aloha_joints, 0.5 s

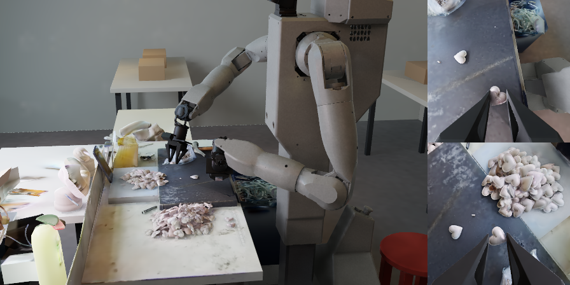R joints -49 -65 82 107 -55 -39 9, 503 -206 53, 26 40 -88, 81 -59 -2, 32. L joints -6 20 -31 -116 -41 29 78, 328 -36 42, -4 -59 -81, -99 11 -3, 30. Camera 534 1803 865, -9 -93 -34, -99 10 0
[-0.106, 0.343, -0.549, -2.016, -0.717, 0.503, 1.368, 0.33, -0.849, -1.126, 1.431, 1.860, -0.967, -0.674, 0.164, 0.35]

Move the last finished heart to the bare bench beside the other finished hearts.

[-0.186, 0.449, -0.424, -2.077, -0.620, 0.434, 1.361, 0.25, -0.763, -1.168, 1.382, 1.956, -1.144, -0.685, -0.064, 0.23]
